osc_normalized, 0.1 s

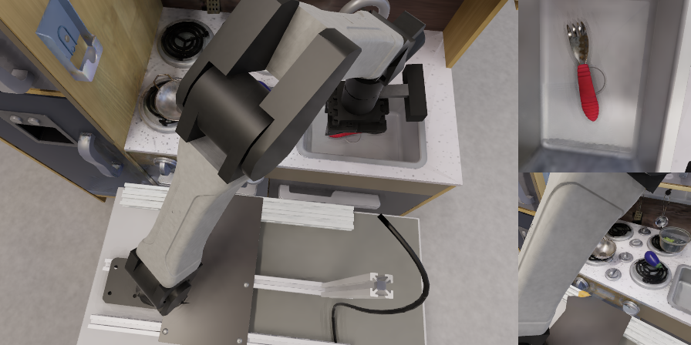R 335 -248 111, 11 -12 -99, -99 -6 -10, 46. Camera -4 -143 703, 35 3 -94, 10 -100 0

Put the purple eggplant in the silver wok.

[0.009, 0.081, 0.043, 0.055, 0.006, -0.100, -0.43]
